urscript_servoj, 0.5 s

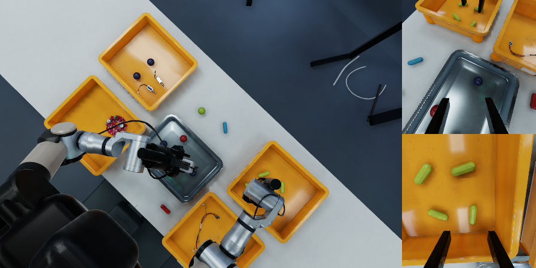R joints -57 -32 8 -61 -29 92 14, 439 -308 89, 0 -8 -100, -100 7 0, 55. L joints -38 30 -36 -115 37 69 95, 318 -23 144, 27 -56 -79, -90 -43 0, 51. Camera 410 -26 1190, 4 4 -100, 70 -72 0
servoj([-0.9897, -0.5628, 0.1394, -1.0585, -0.5101, 1.6064, 0.2445]) # right
rq_move(2) # right
servoj([-0.6593, 0.5259, -0.6276, -2.0150, 0.6399, 1.2119, 1.6631]) # left
rq_move(19) # left

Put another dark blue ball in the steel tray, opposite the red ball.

rq_move(0) # right
servoj([-0.6982, 0.5962, -0.3819, -1.7471, 0.6348, 1.3070, 1.6365]) # left
rq_move(14) # left
